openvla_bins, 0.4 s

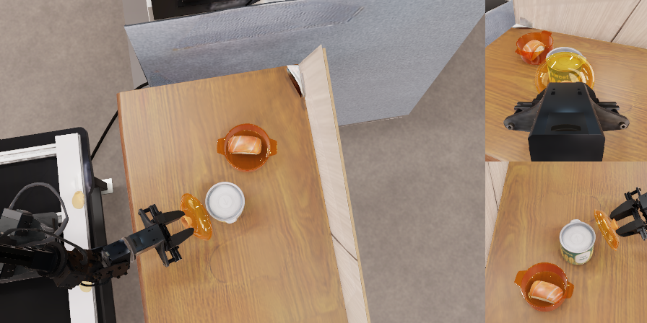R -103 106 841, 78 -32 54, 47 87 -16, 22. Camera 915, 0 -17 -99

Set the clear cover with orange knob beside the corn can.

130 135 126 121 109 133 0
